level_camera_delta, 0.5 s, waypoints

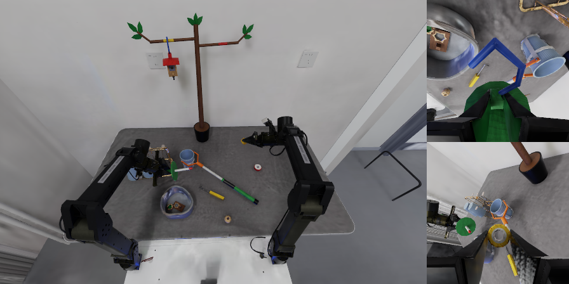R 159 579 546, -83 44 34, 55 70 45, 28. L -212 695 449, 52 82 23, -10 -21 97, 16. Camera 880, 0 73 68, 100 -1 0

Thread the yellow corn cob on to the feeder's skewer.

R500498498500499502472 L566480525508493483484
